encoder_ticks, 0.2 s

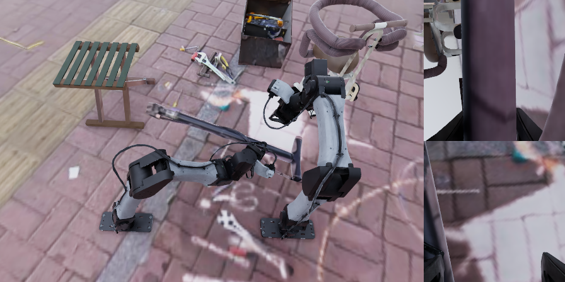R joints -1 95 110 -83 -26 -60, 348 -240 290, 34 43 -83, 88 -46 12, 75. L joints -70 119 77 23 -28 82, 272 -208 149, 73 -62 -30, -21 21 -95, 36. Camera -183 -34 963, 51 2 -86, 4 -100 -1
2040,3125,3298,1104,1751,1370,75,1250,3407,2924,2306,1729,2982,36

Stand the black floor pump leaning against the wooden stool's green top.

2040,3130,3294,1108,1764,1376,75,1250,3408,2923,2305,1731,2982,0
